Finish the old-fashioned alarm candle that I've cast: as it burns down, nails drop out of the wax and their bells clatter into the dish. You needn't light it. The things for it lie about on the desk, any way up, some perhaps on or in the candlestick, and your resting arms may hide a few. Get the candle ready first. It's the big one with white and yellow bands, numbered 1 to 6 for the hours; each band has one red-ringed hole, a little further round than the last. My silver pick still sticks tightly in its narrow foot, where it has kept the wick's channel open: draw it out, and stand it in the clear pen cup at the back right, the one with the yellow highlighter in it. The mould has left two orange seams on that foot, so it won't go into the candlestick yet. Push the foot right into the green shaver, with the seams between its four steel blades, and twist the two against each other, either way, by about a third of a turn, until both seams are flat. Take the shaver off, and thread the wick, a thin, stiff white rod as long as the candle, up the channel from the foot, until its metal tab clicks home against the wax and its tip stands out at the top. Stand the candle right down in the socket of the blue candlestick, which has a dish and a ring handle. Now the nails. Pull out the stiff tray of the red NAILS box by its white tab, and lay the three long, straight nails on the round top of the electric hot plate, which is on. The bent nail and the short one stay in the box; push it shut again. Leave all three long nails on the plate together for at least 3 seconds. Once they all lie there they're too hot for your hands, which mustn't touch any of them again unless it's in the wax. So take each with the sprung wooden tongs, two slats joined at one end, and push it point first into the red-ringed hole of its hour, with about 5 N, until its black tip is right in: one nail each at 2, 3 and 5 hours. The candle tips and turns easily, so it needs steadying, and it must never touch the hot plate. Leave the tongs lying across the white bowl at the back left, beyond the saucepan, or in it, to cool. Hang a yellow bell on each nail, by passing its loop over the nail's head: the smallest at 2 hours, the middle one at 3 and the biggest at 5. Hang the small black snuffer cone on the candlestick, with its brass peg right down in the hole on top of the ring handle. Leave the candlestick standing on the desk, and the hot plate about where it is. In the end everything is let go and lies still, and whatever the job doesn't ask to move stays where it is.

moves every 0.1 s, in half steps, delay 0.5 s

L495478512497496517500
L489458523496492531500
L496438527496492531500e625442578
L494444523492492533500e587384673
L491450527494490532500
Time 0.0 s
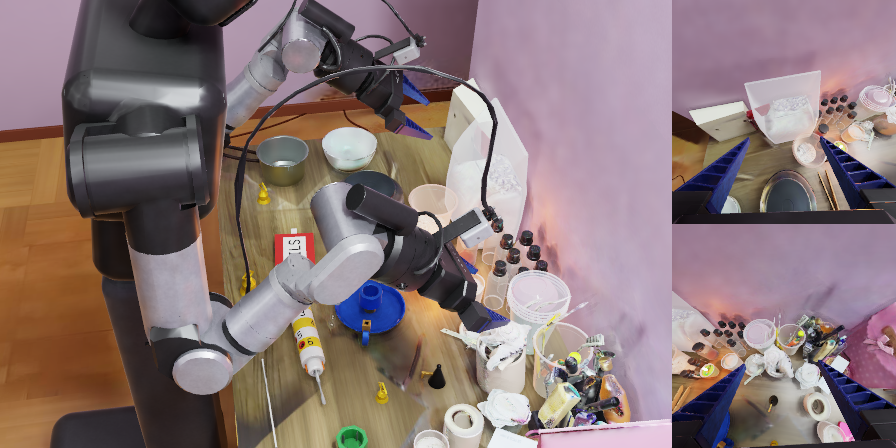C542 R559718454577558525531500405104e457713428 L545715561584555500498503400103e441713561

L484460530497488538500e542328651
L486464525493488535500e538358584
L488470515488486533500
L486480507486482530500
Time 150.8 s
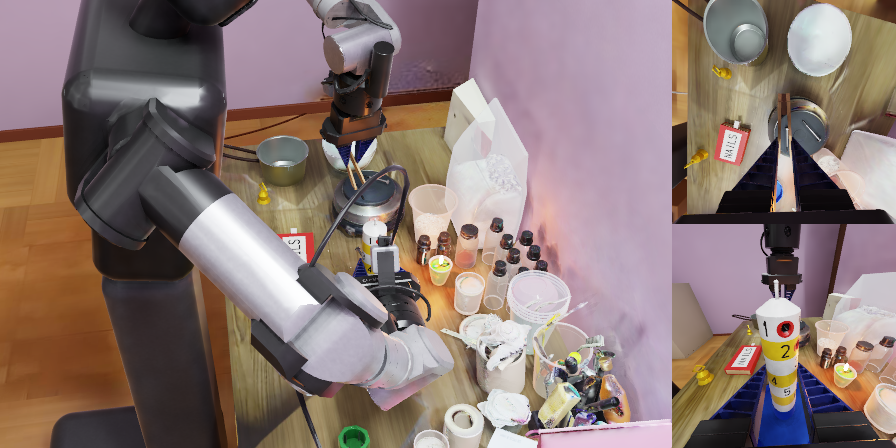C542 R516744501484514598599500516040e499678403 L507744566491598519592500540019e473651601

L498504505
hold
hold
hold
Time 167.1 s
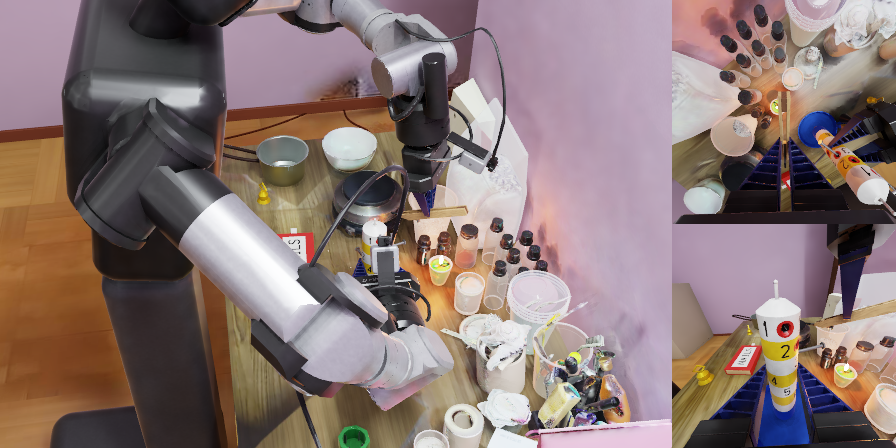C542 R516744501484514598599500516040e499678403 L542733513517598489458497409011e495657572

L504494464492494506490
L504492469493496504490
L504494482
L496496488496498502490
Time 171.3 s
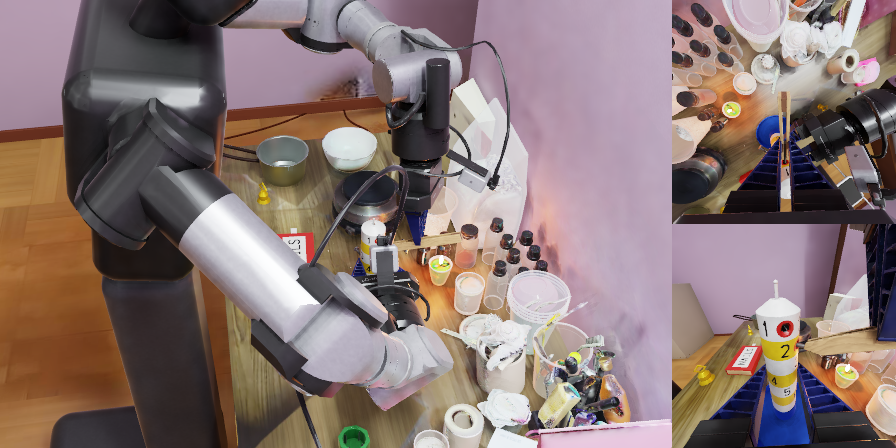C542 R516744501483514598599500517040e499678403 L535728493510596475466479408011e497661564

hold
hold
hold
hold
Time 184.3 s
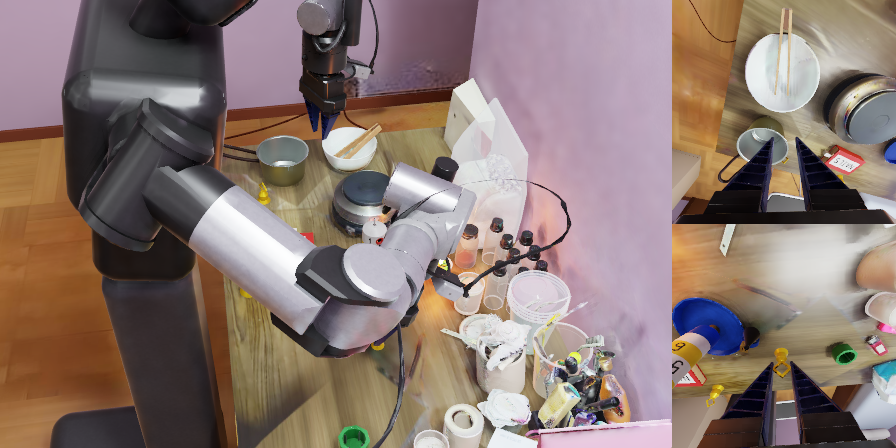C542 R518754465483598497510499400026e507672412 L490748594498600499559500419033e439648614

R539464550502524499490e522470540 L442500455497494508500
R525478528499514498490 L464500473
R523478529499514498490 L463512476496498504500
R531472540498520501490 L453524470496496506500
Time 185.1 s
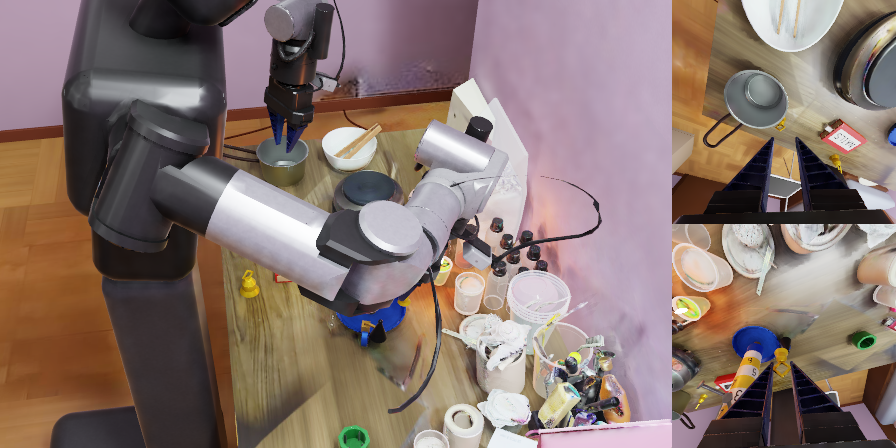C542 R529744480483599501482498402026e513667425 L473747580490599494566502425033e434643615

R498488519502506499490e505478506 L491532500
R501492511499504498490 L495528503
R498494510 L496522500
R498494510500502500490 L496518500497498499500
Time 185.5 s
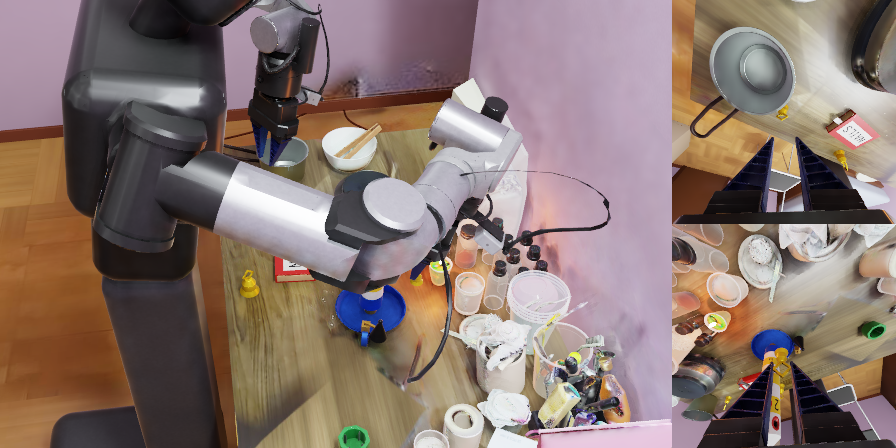C542 R534739487484599503471498404026e514664431 L465752576487599492567503426033e433645615

R500494504 L497514499
R498494505500502500490 L496512502
R499494507 L498512501
R497494508500502500490 L497514499
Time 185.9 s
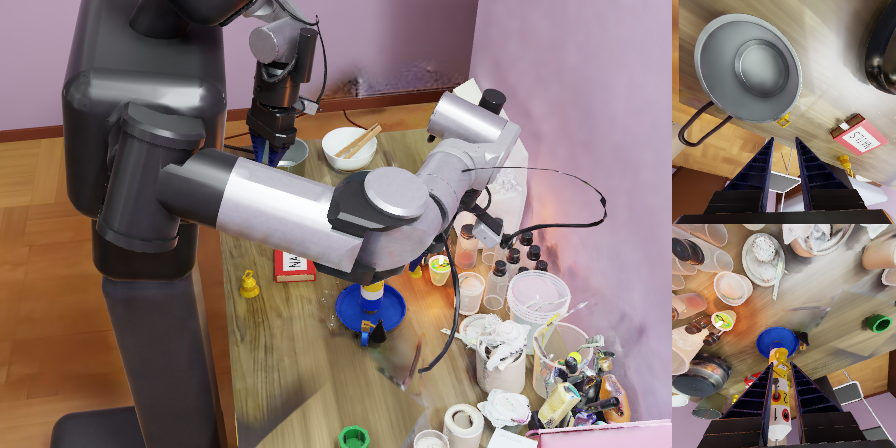C542 R533738490484599504468498405025e515662432 L464757576487599490568502427033e432649615

R499494507e504486503 L497512499
R500496504e503486501 L497508499
R504498500
hold
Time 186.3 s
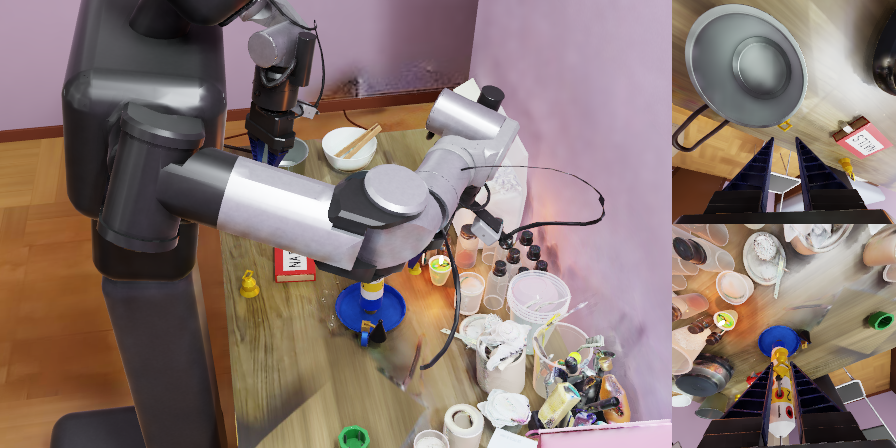C542 R533737491484599503466498406025e515661433 L463760577487599489568501427033e432650615

hold
hold
hold
hold
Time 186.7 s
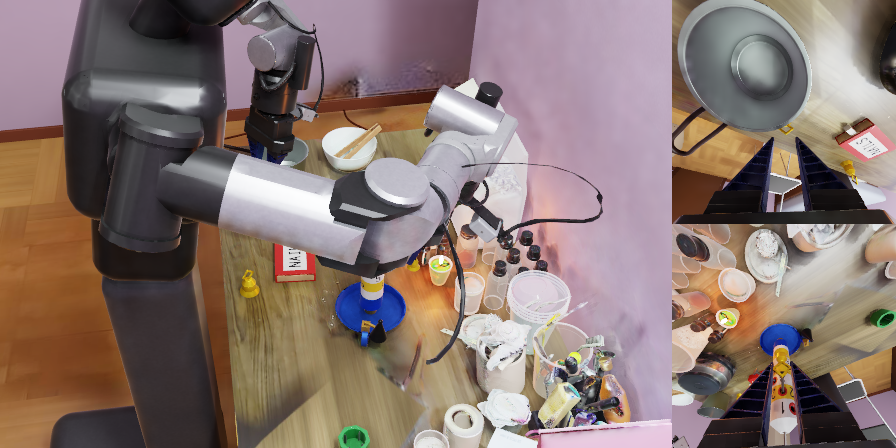C542 R533737492484599503465498406025e516660433 L463761577487599489568501427033e431652615

hold
R496496502
R493494504
R491496504
R490498503
R490500503
R490500503
R492502502
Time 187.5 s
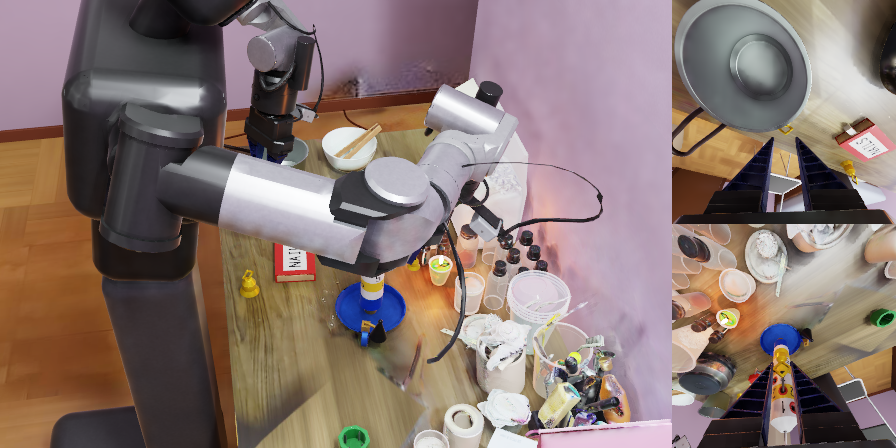C542 R532736492484599504465498406025e516660433 L463762576487599489568501427033e431652615

R489502501
R487502502
R490502503
R496502500
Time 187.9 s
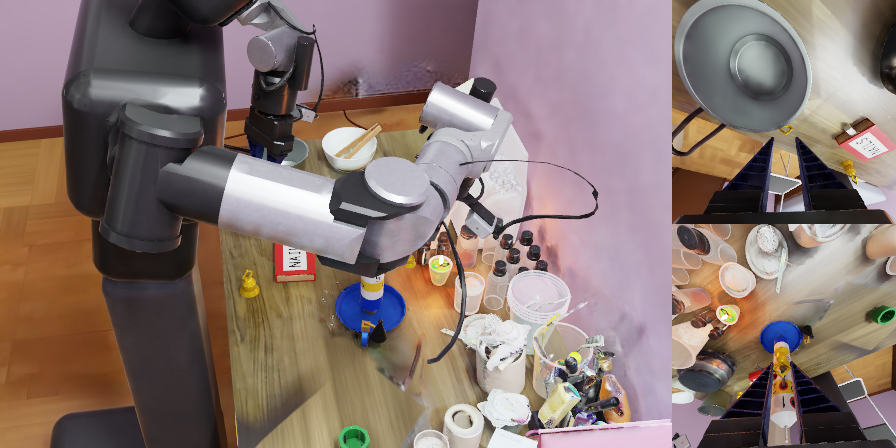C542 R531736493484599504465498406025e516660433 L463762576487599489568501427033e431652615

Re501492497
Re502492499
hold
hold
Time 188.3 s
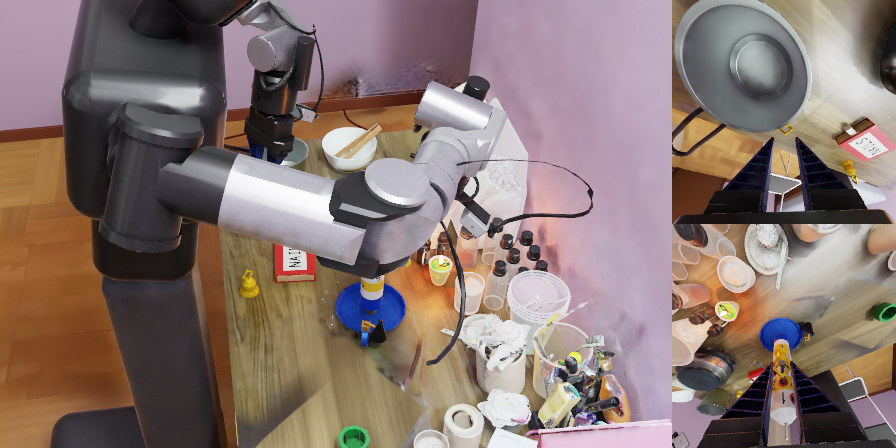C542 R529736494484599504465498406025e516660433 L463762576487599489568501427033e431652615

hold
hold
R496504500
R494506501
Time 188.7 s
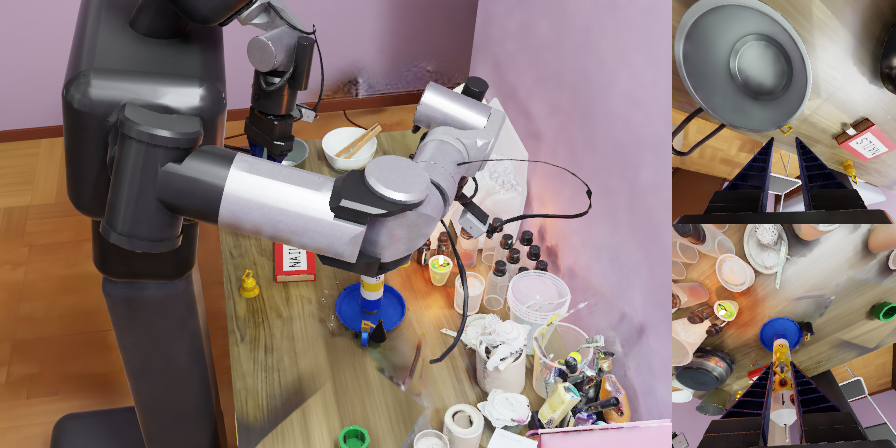C542 R529736494484599504465498406025e516659433 L463762576487599489568501427033e431652615

R494508501
R496510502
R498506501500500500514
R498502501500500500513
R500502500500502500511
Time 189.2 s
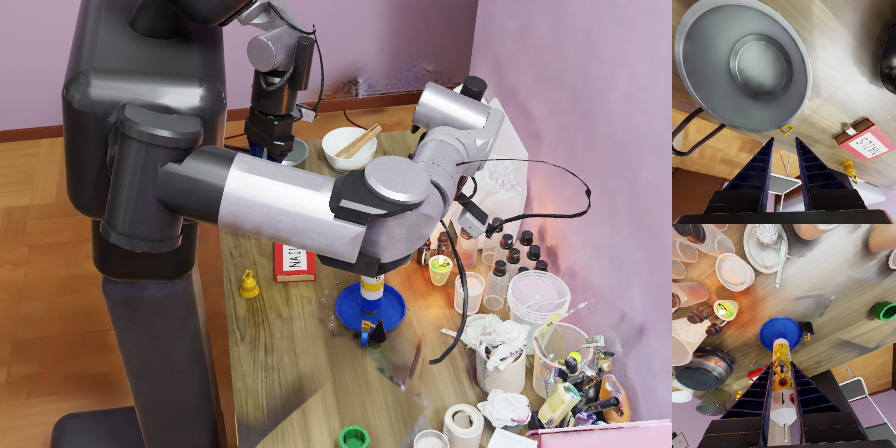C542 R528736494484599504465498406025e516659433 L463762576487599489568501427033e431652615

hold
hold
hold
hold
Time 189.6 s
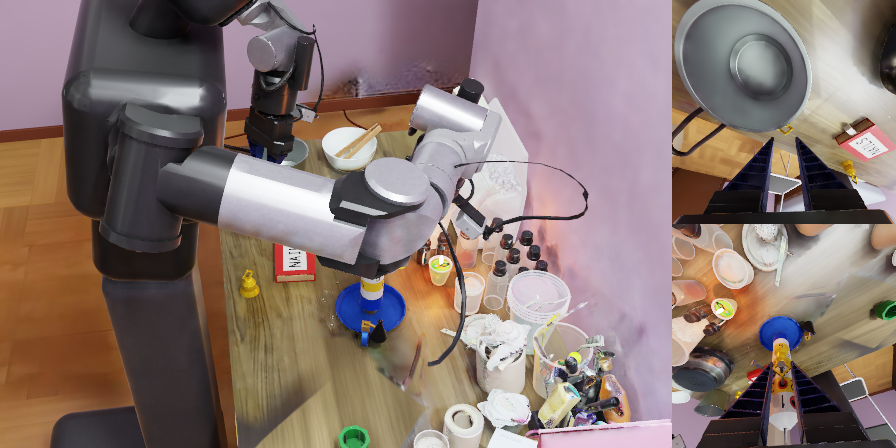C542 R528737494484599504465498406036e516660433 L463762576487599489568501427033e431652615

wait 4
L501514497
L499524494498498501500
L495524494
L497516499
L496512497
L499512498
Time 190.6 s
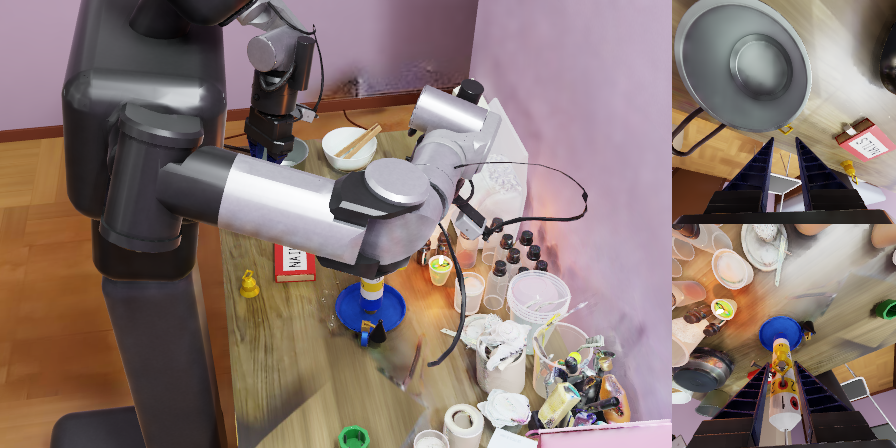C542 R528738494484599504465498406037e516660433 L463763576487599489568501427033e431653614

L499512498
L499512498
L497512499
L497512499
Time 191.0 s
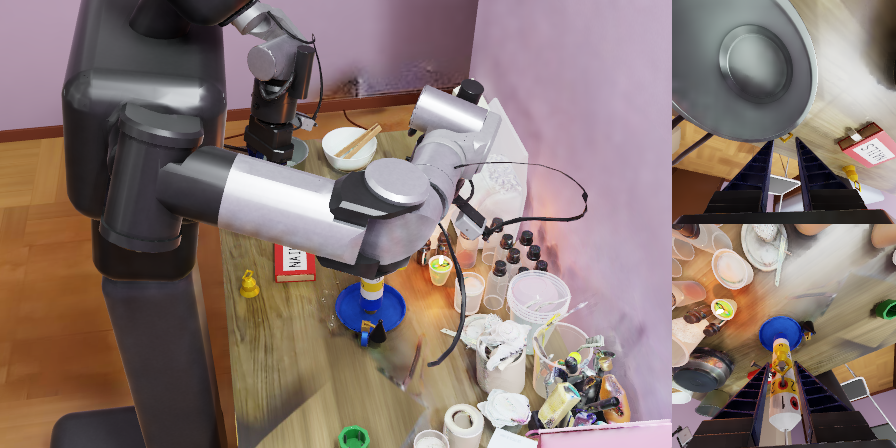C542 R528738494484599504465498406037e516660433 L462767575487598488569501427033e431657614

L500508500
L500504500500500500466
L500500500500500500466
L500500500500500500475
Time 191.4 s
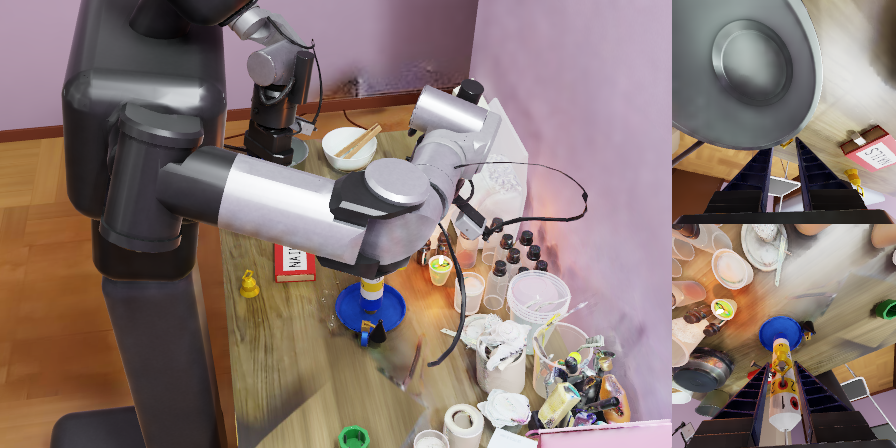C542 R528738494484599504465498406037e516660433 L462769575487598488569501428033e431659614

L500500500500500500475
L500500500500500500475
hold
hold
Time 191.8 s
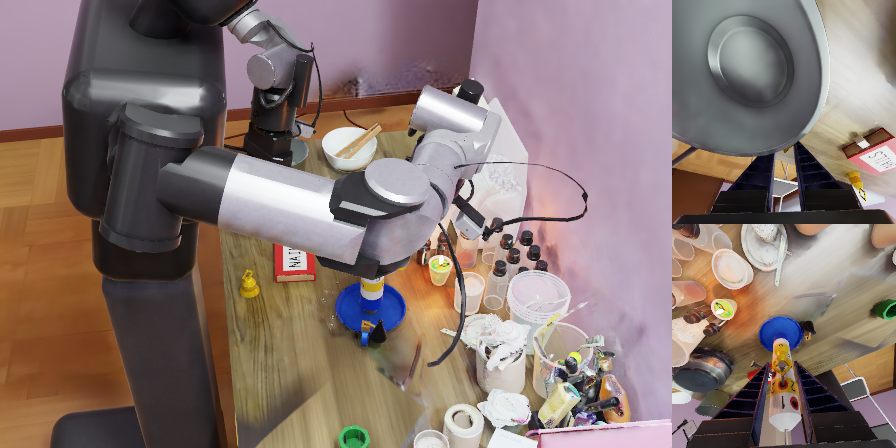C542 R528738494484599504465498406037e516660433 L462770575487598488569501428025e431659614

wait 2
R507494496 L502470499
R513488495 L505440497
R512486496 L508450498
R511486499 L525470478501504497490
R513486498 L541474461500506500490
R514484497 L556472452499508498490
R509488500 L537484472
R511486495 L537488470499504498490
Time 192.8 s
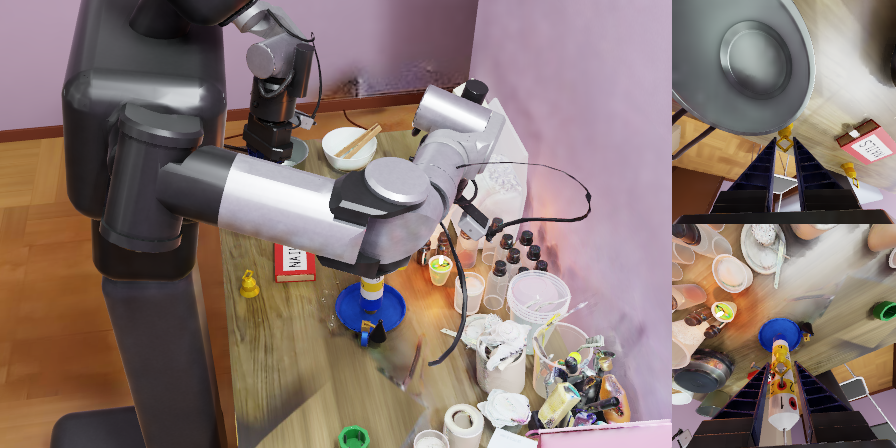C542 R529736493484599504464498407037e516659433 L462763574487598488569501428025e432656614

R513480491 L544488462500506500490
R519476488 L556486452499506498490
R513482494 L538490469
R504484487 L538490469500504500490
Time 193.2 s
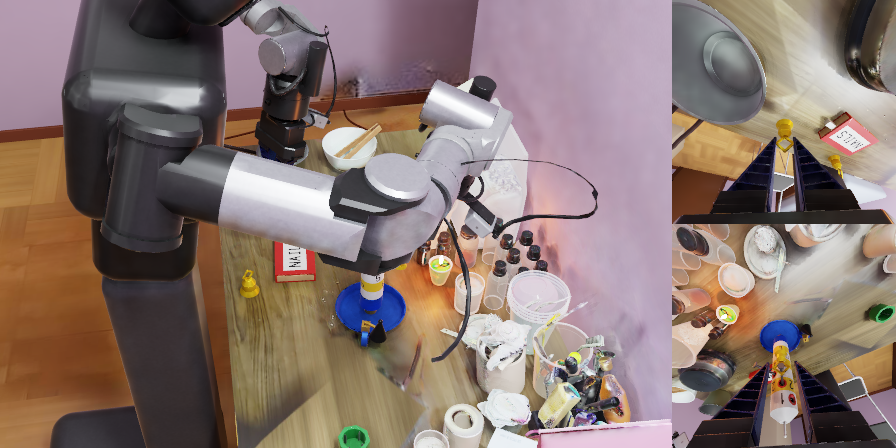C542 R531735492484599504464498407037e516658433 L470758567487598489566500425025e437661613

R500484478 L544488462501506502490
R498482474 L554484452500508500490e556544465
R496488484e499482480 L537490470e537530475
R492492484e500482478 L540490469499502498490
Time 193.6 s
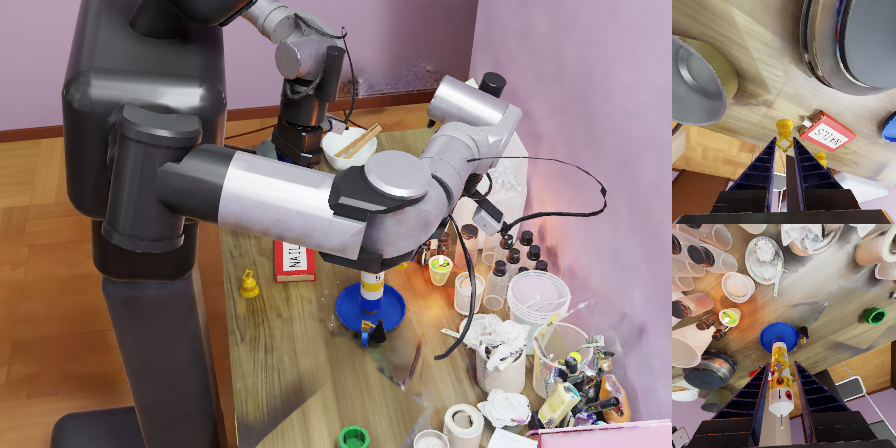C542 R534731490484599504464498407037e516656431 L479756559487599489563500423025e445668609

R490492476 L548488462502504499490
R487492473 L554486452500506500490
R489496483 L537490470
R487496484 L537490470500504500490
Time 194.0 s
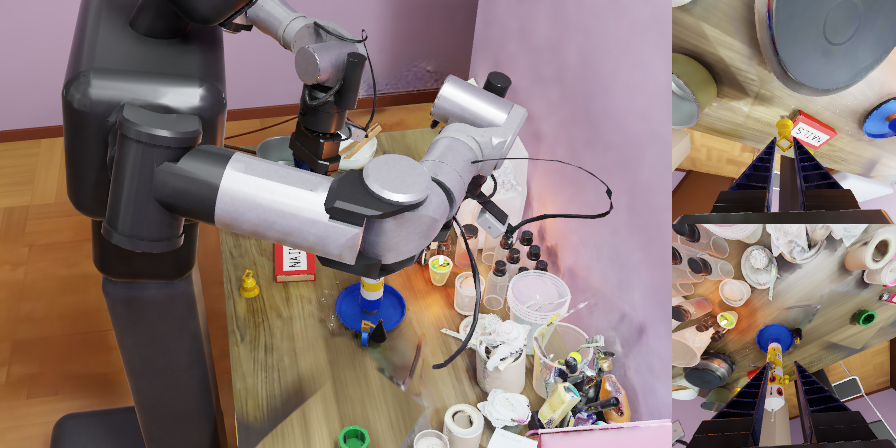C542 R534729486484599504464498407037e516654427 L487754551485598490560500420025e455675604

R485496479 L546488461500506500490e556490465
R483496475 L554484452500508500490e564484459
R487496484 L537490472
R486498485 L535490471502504499490
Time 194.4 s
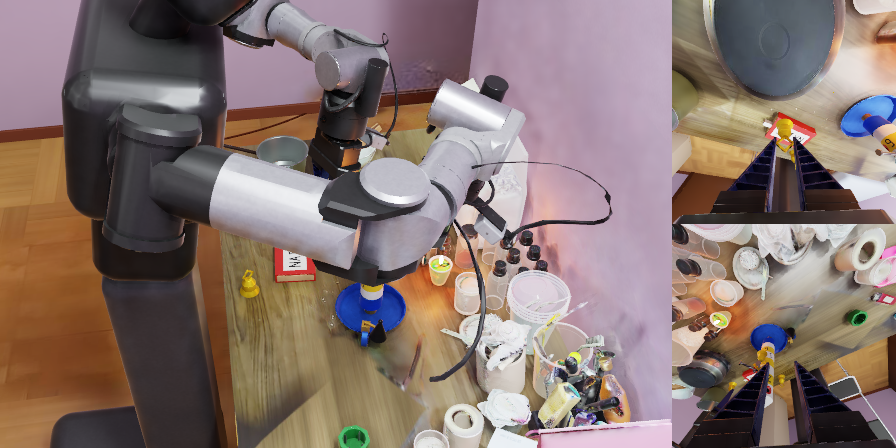C542 R532728480484599503464497407037e515652421 L497752543485598490557500418025e465678597

R483498479 L544488462500506500490
R481496476 L554484452500506500490
R488496486 L535490471e540476469
R488498486 L535490471500504500490e537472468
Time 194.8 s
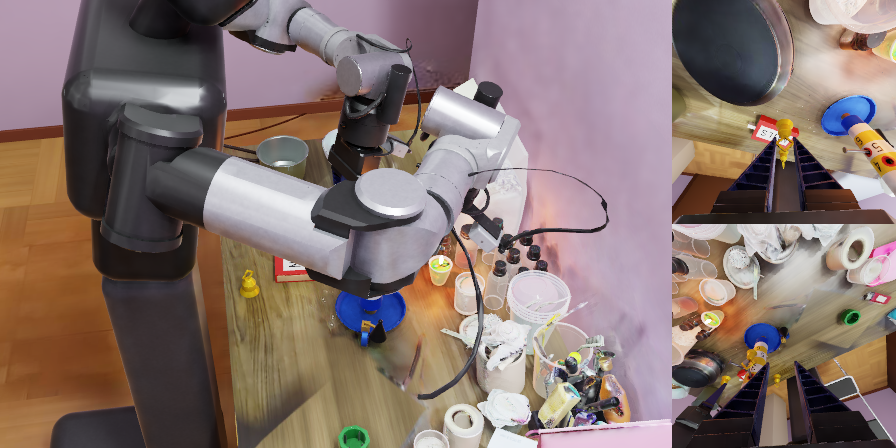C542 R529727476484599503464497407037e514651416 L506750536485598491554500416025e475677590

R483498479 L548488467502506499490
R480498474 L554484452500506500490
R486498485 L535490471
R487496484 L535490471500502500490
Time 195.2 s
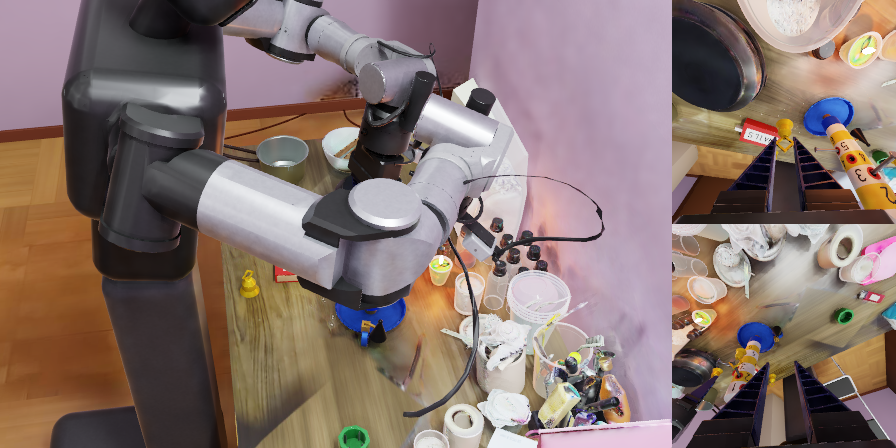C542 R527727471484599503464497407037e512651411 L514747527484598491551500414025e483676581

R487496482 L541490466500506500490e529474447
R487498482 L542488463e528470445
R488498486 L535490476502502499490
R493496490 L522492482
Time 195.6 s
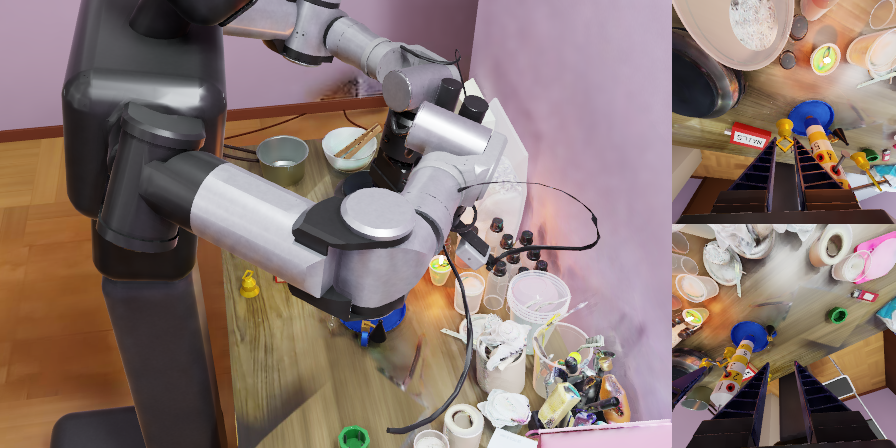C542 R524727467484599503464497407037e510650406 L523745520484598492547500412025e491672571

R493496490 L513494482
R490496489 L506496481501502502490
R490496489 L502496481
R493498490 L502496486
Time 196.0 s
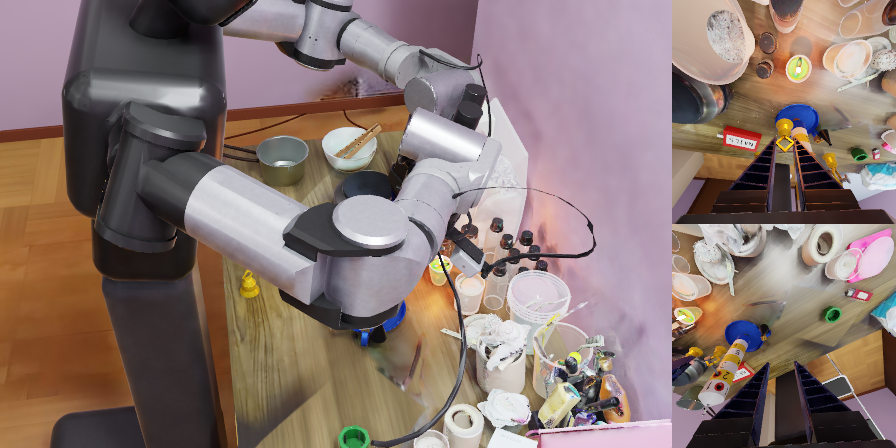C542 R521727463484599503464498407037e508649402 L531744513484598493544500410025e495668562

R495498494 L501496488
R495498494 L501496488500502500490e505484493
R495496494 L501496488e507482492
R495496494 L506496495
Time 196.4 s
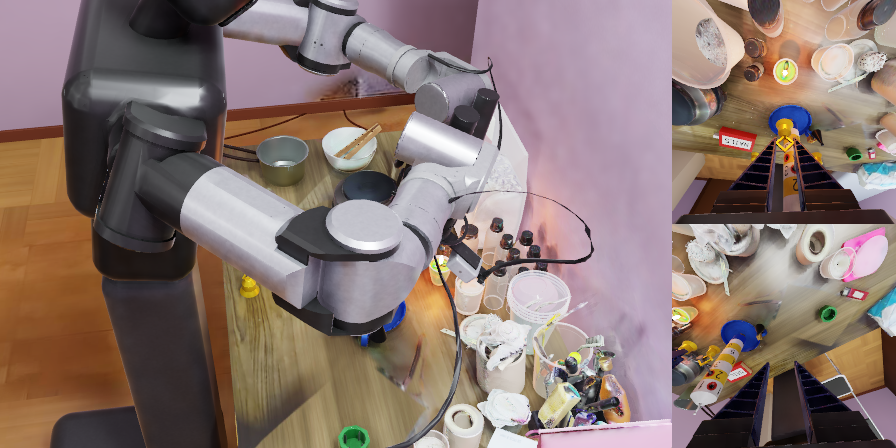C542 R520726460484599503464497407037e507648400 L533743509484598493543501410025e497667556

R496498497 L504496494
L501498493
hold
hold
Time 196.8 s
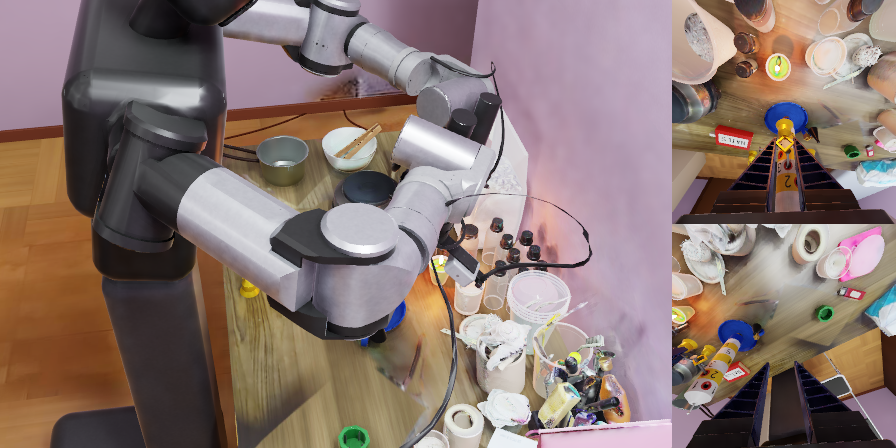C542 R519726458484599503464497407037e505648398 L533742507484598493542501409025e498665554

hold
L493494495497502504490
L487492493496502504490
L488494495
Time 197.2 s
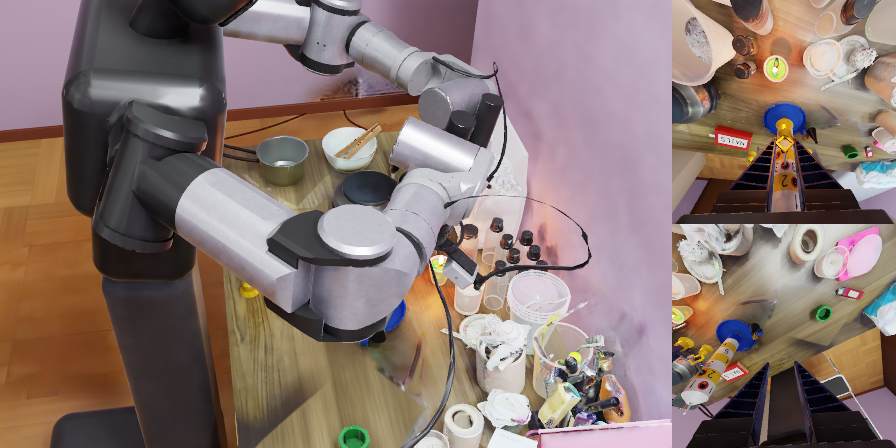C542 R518726457484599503464498407037e505648397 L533742506484598493542501409025e498664553

L489496496
L490498498
L490500498
L490500498
L489500496
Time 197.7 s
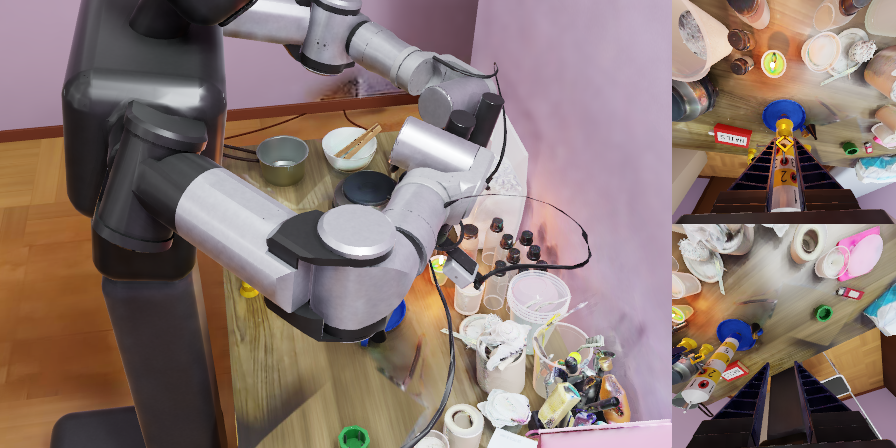C542 R518726458484599504465498407037e505647397 L532741505482598492541500409025e498664553

L493500499e503488505
L493500499e503488505
L494498501
L492500497
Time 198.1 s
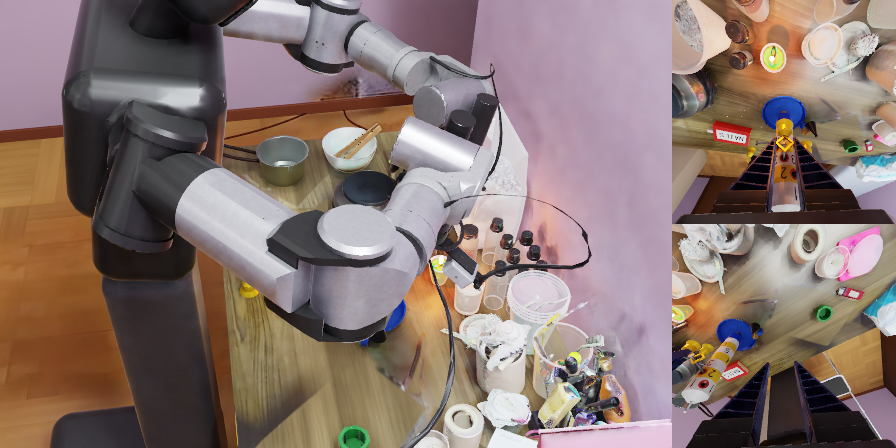C542 R518726458484599504465498406037e505647397 L530741504482598492541500409025e498664554

hold
hold
hold
hold
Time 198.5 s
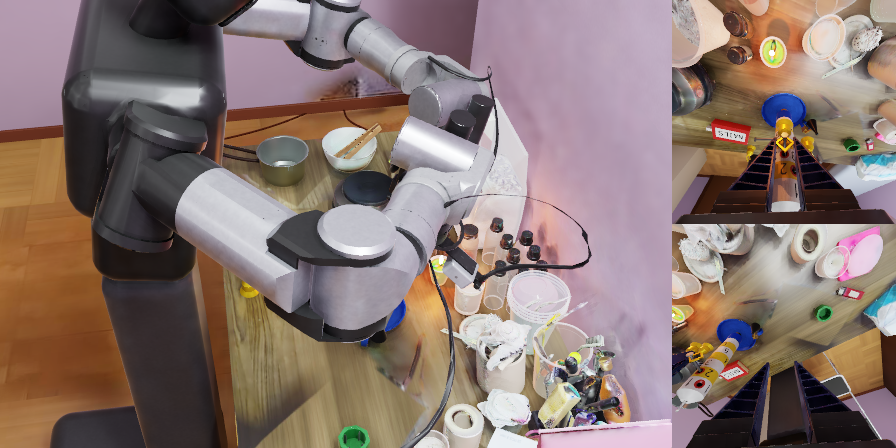C542 R518726458484599504465498406037e505647397 L528741503482598492541500409025e498663555

hold
hold
hold
hold
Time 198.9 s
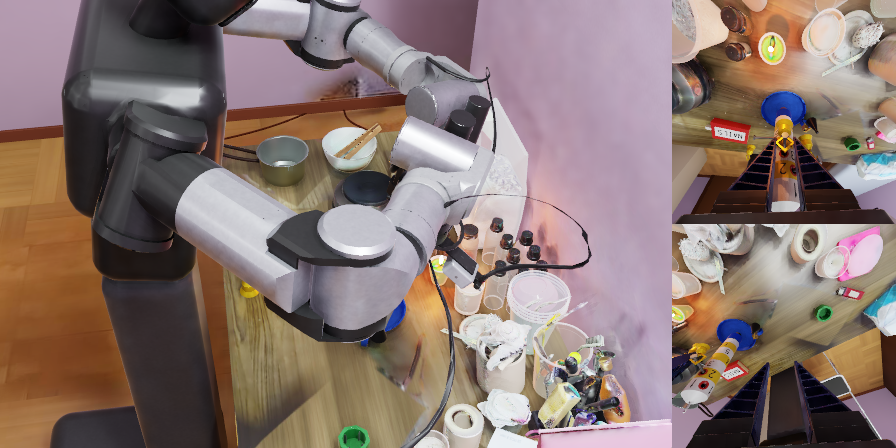C542 R518726458484599504465498406037e505647397 L527741503482598492541500409025e498663556

hold
hold
hold
hold
